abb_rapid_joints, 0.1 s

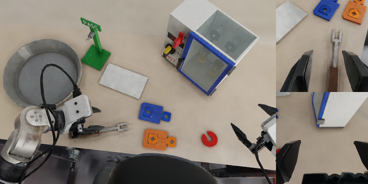R joints 9 -49 -26 -24 24 25 52, 270 -212 105, 66 54 -51, 72 -66 23, 81. L joints 9 57 20 -37 -22 43 -66, 200 164 68, 33 -66 -67, -89 -45 1, 41. Camera 72 32 681, 34 7 -94, 19 -98 0
T_ROB_R: MoveAbsJ [8.9,-49.4,-26.3,-23.8,23.7,24.9,52.2], vmax, fine, tool0;
T_ROB_R: g_MoveTo 80.6;
T_ROB_L: MoveAbsJ [9.2,56.7,20.2,-37.4,-22.3,43.5,-66.2], vmax, fine, tool0;
T_ROB_L: g_MoveTo 41.3;

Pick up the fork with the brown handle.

T_ROB_L: MoveAbsJ [17.9,61.9,27.6,-33.8,-18.5,34.5,-75.0], vmax, fine, tool0;
T_ROB_L: g_MoveTo 42.5;
